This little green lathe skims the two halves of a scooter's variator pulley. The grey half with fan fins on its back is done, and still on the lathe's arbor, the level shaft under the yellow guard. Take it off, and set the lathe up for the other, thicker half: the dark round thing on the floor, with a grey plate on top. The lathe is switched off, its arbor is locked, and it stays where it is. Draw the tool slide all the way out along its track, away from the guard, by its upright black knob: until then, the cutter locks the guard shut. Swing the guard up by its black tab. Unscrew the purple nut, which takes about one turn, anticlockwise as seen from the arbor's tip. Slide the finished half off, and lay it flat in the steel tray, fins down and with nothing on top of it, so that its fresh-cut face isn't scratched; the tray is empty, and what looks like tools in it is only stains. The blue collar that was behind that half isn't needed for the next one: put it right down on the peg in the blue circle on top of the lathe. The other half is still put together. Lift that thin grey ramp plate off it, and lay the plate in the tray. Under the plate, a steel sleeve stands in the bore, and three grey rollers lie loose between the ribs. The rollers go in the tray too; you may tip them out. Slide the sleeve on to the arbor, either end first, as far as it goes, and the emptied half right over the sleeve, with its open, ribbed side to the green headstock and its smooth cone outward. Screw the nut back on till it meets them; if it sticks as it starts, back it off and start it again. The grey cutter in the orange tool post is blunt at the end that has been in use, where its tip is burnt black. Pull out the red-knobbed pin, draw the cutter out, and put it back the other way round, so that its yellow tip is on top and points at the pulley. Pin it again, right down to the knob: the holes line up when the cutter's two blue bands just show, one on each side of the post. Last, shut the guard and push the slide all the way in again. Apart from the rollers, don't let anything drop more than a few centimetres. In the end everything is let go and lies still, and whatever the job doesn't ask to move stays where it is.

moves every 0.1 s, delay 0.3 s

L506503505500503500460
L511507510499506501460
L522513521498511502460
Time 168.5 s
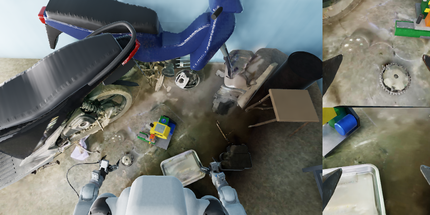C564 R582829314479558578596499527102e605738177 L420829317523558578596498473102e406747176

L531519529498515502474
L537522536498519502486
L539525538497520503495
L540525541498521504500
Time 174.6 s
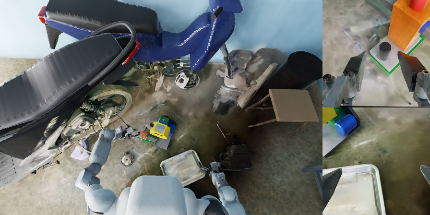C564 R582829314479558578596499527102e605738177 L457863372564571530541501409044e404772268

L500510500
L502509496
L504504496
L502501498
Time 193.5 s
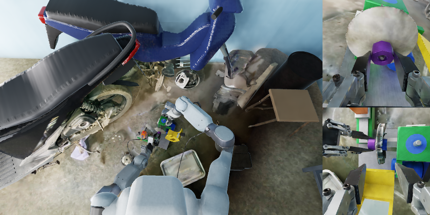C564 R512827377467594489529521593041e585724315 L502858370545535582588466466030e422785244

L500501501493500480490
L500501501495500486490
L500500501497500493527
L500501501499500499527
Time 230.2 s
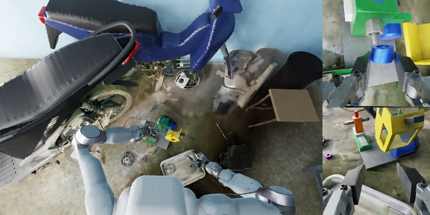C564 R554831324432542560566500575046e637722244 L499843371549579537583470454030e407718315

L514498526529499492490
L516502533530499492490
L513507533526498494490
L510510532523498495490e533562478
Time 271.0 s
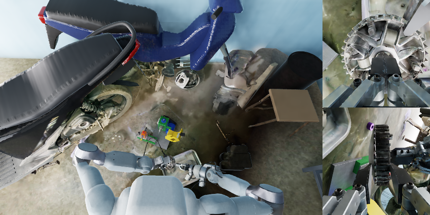C564 R526841306417547531446418481025e633735246 L521847309554582519533501405000e400743300

hold
L495493497
L490485496
L478475496497497501500
L470468496495493502500
R504503494496503501490 L461471501490483504500
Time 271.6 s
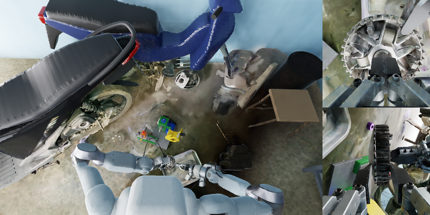C564 R527841306417547531446418481025e633735246 L520845308554582519533501405000e398741298

R508506489493507503490 L456478503484476506500e474477485
R515511480488511505490 L459495508483474506540e486484493
R520514474484514507490 L465508513484473507540
R522516470483514507490 L469523515483472508539
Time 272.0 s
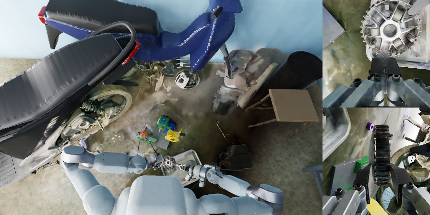C564 R527841305418546533447416485025e633735245 L505836307546587517550490414000e388735293

R521517470483514507490 L472530516483472507519
R521517470483515507490 L473535516483472507507
R521516470483515507490 L473536517483472508500e513508511
R521516469483514507490 L473537517483472508500e516508512
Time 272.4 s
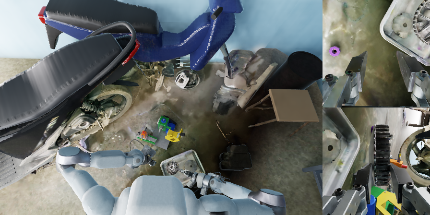C564 R534846296420545539457411514025e634734241 L491841310531595508581478445043e385733292

R521516470483514507490 L471537519483473509500
R513515480481516510490 L470537518482472509500
R503514490480518513490 L472537518483472508500
R497513496480519515490 L476536516484473508500
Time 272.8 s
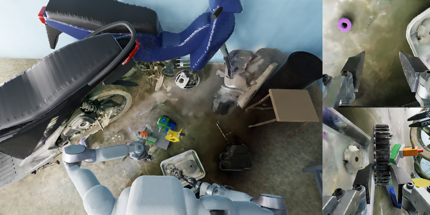C564 R542852285424546546474414544025e633735237 L481855314520598491597479489047e391737295

R498514496479520515490e492516487 L481535512485475508500
R499514497479521515490e492515485 L490527508489482506500e519530492
R499513497479521516490 L493520505493487504500e513530486
R498511497480519516490 L500510501496492500500
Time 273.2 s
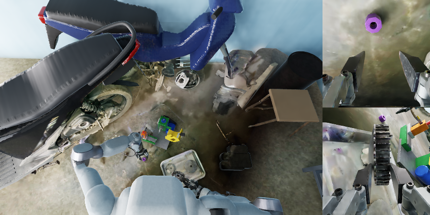C564 R543858281429546553507429570025e631739234 L472869318517595473595492531047e398744297

R499509498480518516490 L500503502
R498504499481515517490 L501499503
R498500499482513517490 L502499501e501514488
R499499499482513518490 Le501517485
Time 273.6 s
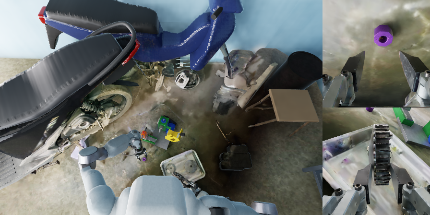C564 R543863280436547560545460580025e628744230 L470876319517593467589500545047e403753294

R498498499481512518490 L504500499
R498498499482512518490 L502499500
R498496500483513518490e499500491
R498497499482512518490e499500487 Le502510491
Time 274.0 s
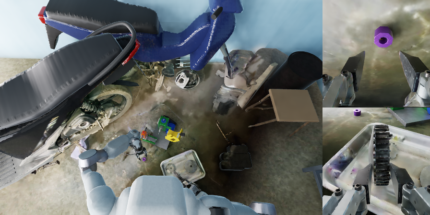C564 R543864280437548561568498573025e628745229 L470876320517593467589500545047e403757291

R498497500482513518490 Le503512489
R499497502482513518490 L504500499
R498497501482513518490 L503499501
R498497500483513518490e497500484 L502499501
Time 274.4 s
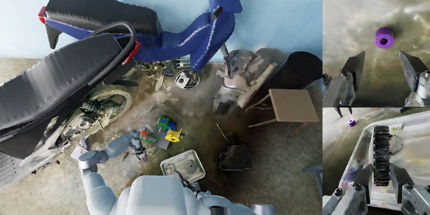C564 R543864279436548560577536553025e627746227 L469876320516593467589501545047e403758289

R497497500482513518490e497501481
R499497501482514518490 Le503506495
R500496503483513518490 Le503507494
R498496502483513517490 L502500500
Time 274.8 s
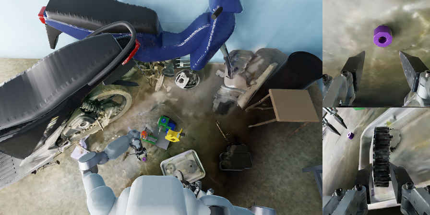C564 R543864279436548560571567522024e627746224 L470876320517593467589500546047e404760287

R500497501483513516490
R498495502488509513490
R498496503493506509490
R499496503497503505490
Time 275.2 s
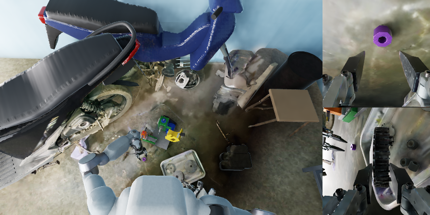C564 R543865279436549560552584487024e626746221 L470876320517593467589500546047e404761286

R499497501
R500497502
R500497502
R500497502
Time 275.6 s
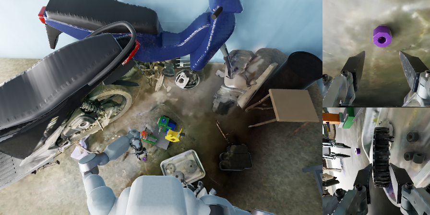C564 R543864280436548560542587474024e626746220 L470876320517593467589500546047e404761286

R500497502
R500497502
R501498501
R501499501
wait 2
L500503500500502500500
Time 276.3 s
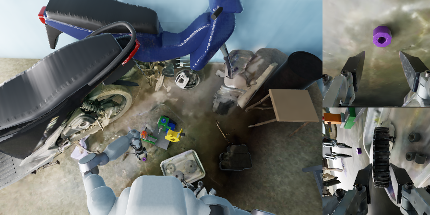C564 R543864280435547560541588475024e626746220 L470876320517593467589500546047e404761286

L501506500
L501506500500502501500
L499506499500503501500
L499507499500503500500
L499506501500502500500
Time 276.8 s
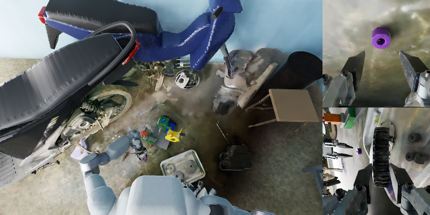C564 R543864280435547560541588475024e626746220 L470877320516593466590500544047e406762286

L499506501500502500500
L500507501500502500500
L499505501
L499504502
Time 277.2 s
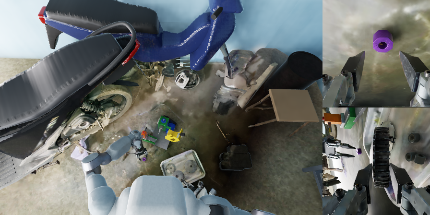C564 R543864280436547560541588475024e626746220 L470880319515593465592500540047e408763287

L499505502
L500506501
L500506500
L500507499
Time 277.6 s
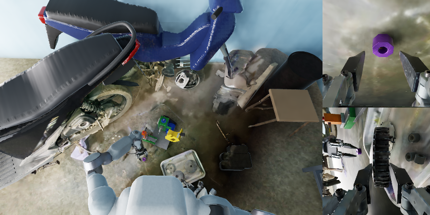C564 R543864280436547560541588475024e626746220 L470882319514593465592500539047e409763288

L499507499
L499504499
hold
hold
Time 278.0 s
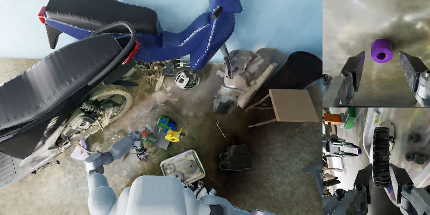C564 R543864280436547560541588475024e626746220 L470884320514593465592500539047e411764288

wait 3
R500494501502496497490
R500489503503491494490
R498478507505483489490
R495469509507477486490
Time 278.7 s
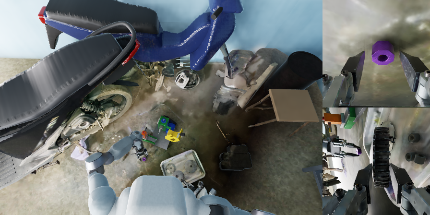C564 R543863280435548559542587476024e627744221 L470885319514593465592500539047e411764288

R486468519509474485490 L500500500500501500470
R477472526509473484490 L500500500500501500470
R464479540509474485490 L500500501501500500480
R457485550509475485490 L500500501501500500490
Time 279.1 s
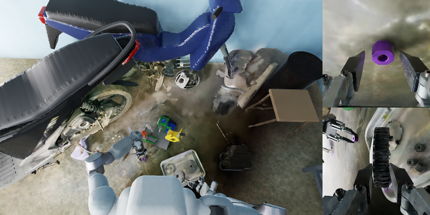C564 R544856282431557545562578497024e633735228 L470885319514593465592500539042e411764288

R451487558510475486490 L500492498500500500490
R450488559510475486490e476545534 L500484494500500501490
R452490558510475485490e469545547 L502476495504501500490
R453490559509476485490 L507472496508502499490
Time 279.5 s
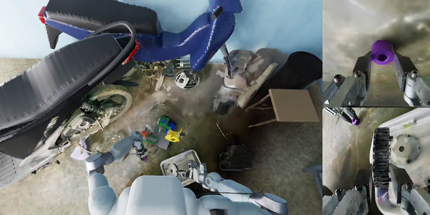C564 R531851297434571523574559532024e632736238 L471885319514593466592500538028e410764288

R455492559509475484490 L508474500516506498490
R455494557509474484490 L511478503523509497490
R465497555510475483490 L513481503528510497490
R474499555510477483490 L514483503532511497490
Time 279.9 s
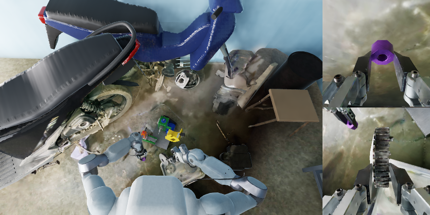C564 R512848319445583509567537565024e619750260 L470876319513596475593497537028e402761284

R488502550507483487490e444454567 L515483502533512496490
R497502549505487490490e454466544 L514484501533512496490
R511505548504492492490 L514486502532511497490e488502469
R512504545504495494490 L513488502532510497490e494507471
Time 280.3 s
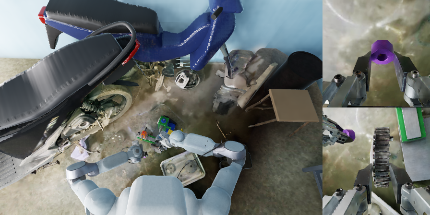C564 R496846339461592502545517587024e600736302 L473869325515597518597482518028e390757274

R513504537503497496490 L513490505532510497490
R509503530502497497490e478481514 L511494508531510498490
R505502517e482480512 L515496515528508499490
R504500510 L519499518526507500490
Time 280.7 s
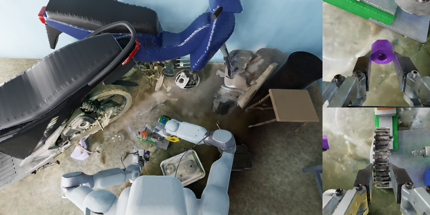C564 R499847356470595502535510593024e586726314 L480861330526575561596475489028e385758263

R503501503 L516499517519505499490
L509504512512503500490e516516491
Re493490504 L502502508506501501490e508509491
R500500502e493490504 L498503503
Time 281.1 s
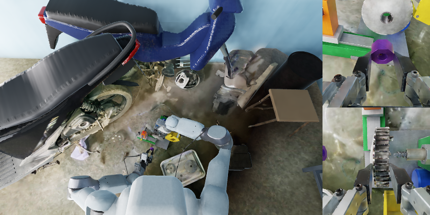C564 R500848361472596502534508594024e581721317 L488857337538543582593480468028e391765260

R501500503 L497500502
R500500502 L497500502
R500501502 L498500502
L498500502
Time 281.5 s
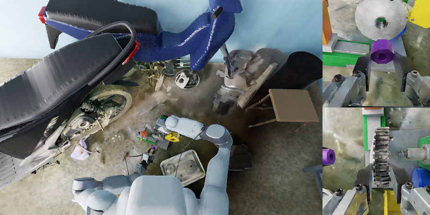C564 R500848361471596502534508594024e579719318 L490858339539537584592483465028e395769258

L498500502
L498500502
L498500501
L498500501
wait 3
R500499503499499501490
R500498506498499501490
R501498507498499500490
R501498508498499501490e488492505
R501498508497499501490e487492505
R504499509
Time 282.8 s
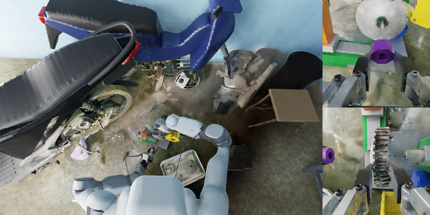C564 R500848362471596500532510594024e578719319 L490858339539537584592483465028e395769258

R503499510
R502499507
R502500505499500501490
R503500506
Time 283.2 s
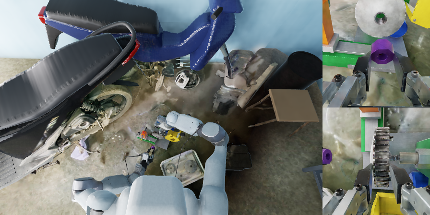C564 R500847365470595497531513594024e574717320 L490858339539537584592483465028e395769258

R504501507e494497502
R503501505e494497502
R503500506
R503499508
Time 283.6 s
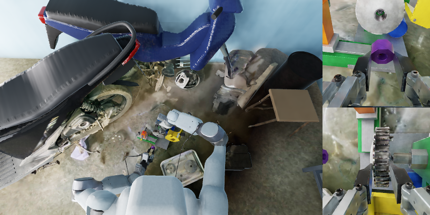C564 R501847367469595496531514594024e573717321 L490858339539537584592483465028e395769258

R502499507
R503500505
R503500506
R503500507
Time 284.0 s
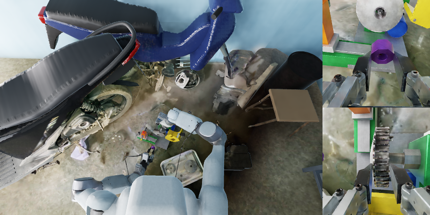C564 R502847370469595496531514594024e571717321 L490858339539537584592483465028e395769258

R503500507
R503500507
R503500507
R503500507
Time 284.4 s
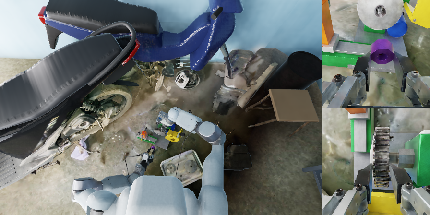C564 R503847372469595496531514594024e570717321 L490858339539537584592483465028e395769258

R503500507
R502500507
R503500507
R503500507
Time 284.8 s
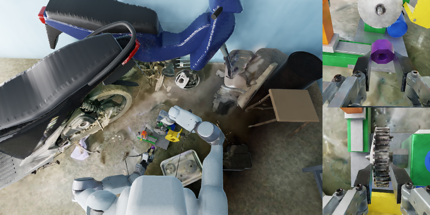C564 R504847374469595496531514594024e569718321 L490858339539537584592483465028e395769258

R503500507
R504499509
R505499511
R505499512
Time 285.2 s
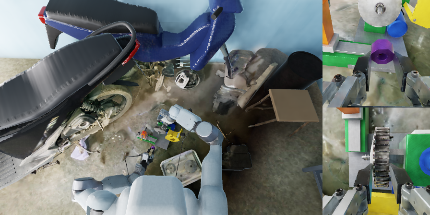C564 R505847376469595495530515594024e567719321 L490858339539537584592483465028e395769258

R505499511
R500500500500500500490
hold
hold
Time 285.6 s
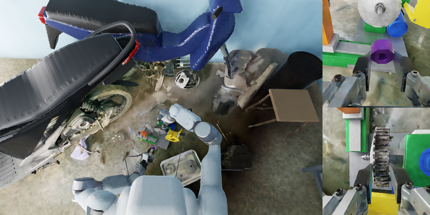C564 R505847376468595493530517594024e566719321 L490858339539537584592483465028e395769258

hold
R501500501500500500520
R501500501500500500519
R501500501500500500515
R500500499500500500505 Le500501495
R503492499 Le500502493
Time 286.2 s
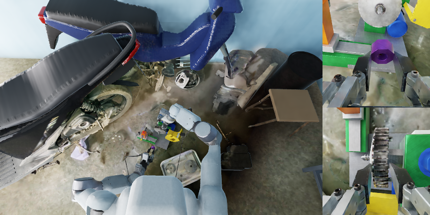C564 R505847376468595494530516594032e566719321 L490858339539537584592483465028e395769258

R505484499
R511471499500502501500
R512462495501503501500 L502500499
R514454482504506504500 L505500508
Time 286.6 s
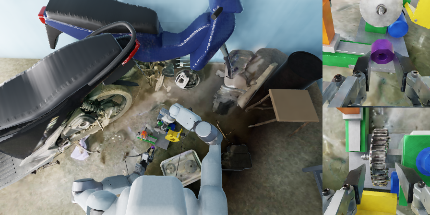C564 R505845377468595494530516594042e568717321 L489858339538537585592483465028e395769257

R512449469507510507500e575464474 L508500517e508507498
R514453456507512508500 L513498535e515510503
R510457451508512510500 L515500543
R512472443510514511500 L515499545
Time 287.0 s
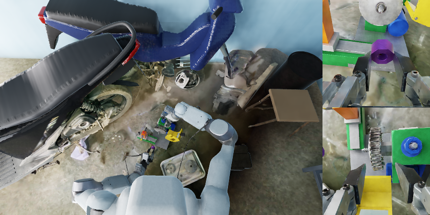C564 R512829376465594504538510592042e585705317 L490858341539537584592483465028e396770257

R517485438512517512500e565508437 L513498544
R518500430511518513500 L510499533
R520509428511519513500 L507499524
R521522437509517512500 L504499512
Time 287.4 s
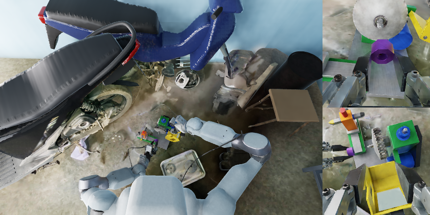C564 R521813362458585530558500581042e615700297 L497859356539537584592483465028e403774261

R521531446507514510500e517530461 L502498506
R519528464505510506500e508525477 L501499502
R513523474501507504500 L501499501
R506511489501503502500 L502498501
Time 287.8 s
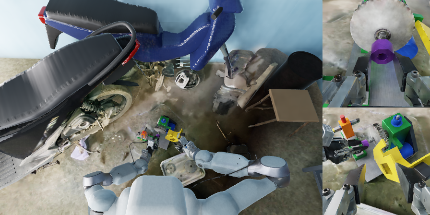C564 R531817341456568558578497563042e631708274 L499859364539537584592483465028e407775265

R503508493 L502498501
R501503497 L502498501
R500502497 L502498501
R500502497 L502498501
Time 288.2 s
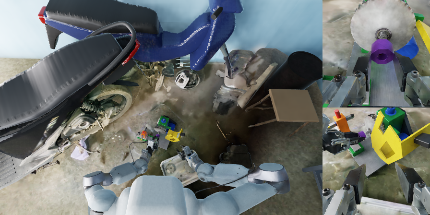C564 R535823333457564564583499556042e633714269 L499859364539537584592483465028e407775265

R500502497 L502499501
R500502497
R500502497
R500502498
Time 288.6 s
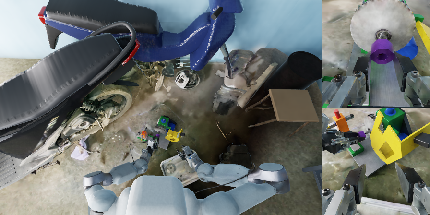C564 R535823333458563565583499556042e633714269 L499859364539537584592483465028e407775265

R500502498
hold
hold
hold
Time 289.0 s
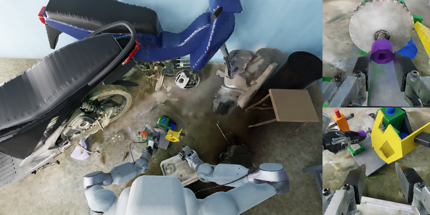C564 R535824332457564564583499556042e633714269 L499858364539537584592483465028e407775265

hold
L501500502497500496490
L504500506495500492490
L501498509497500495490
L498499507498499494490
L500500504497500490490
L499500503496500489490
L498500501496500490490
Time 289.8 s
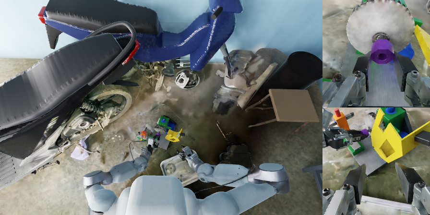C564 R535824332458564564583499556042e633714269 L501859366542538582590473466028e407775266

L497500499496499490490
L496500498496499490490
L496499499496500489490
L497500501496500489490
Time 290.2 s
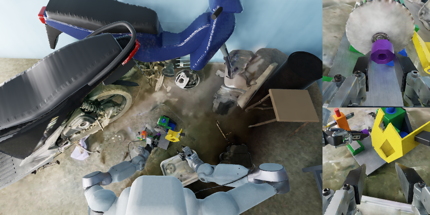C564 R535824332457564564583499556042e633714269 L501859366548536580584457468028e407775264

L498501503496499490490
L500501502496499490490
L500500501496499490490
L500500501496500489490
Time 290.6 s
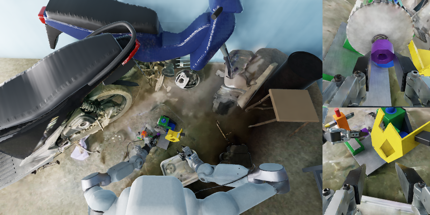C564 R535824332457564564583499556042e633714269 L501858366554532578576442471028e407775262

L500500502496500489490
L500500504496500490490e509506494
L500500503498499494490e507505495
hold
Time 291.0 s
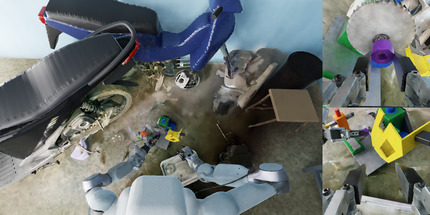C564 R535824332457564564583499556042e633714269 L501858367559529576566429476028e408777261

L500500501
L500500502
L500500500
L500500500
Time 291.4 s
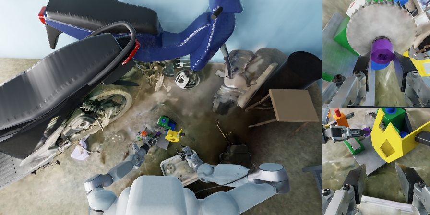C564 R535824332457564564583499556042e633714269 L501858368560526575561424478028e410778260

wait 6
L500500500502500505490
L500500500503500510490
L500500500504501514490
L499500500506501517490
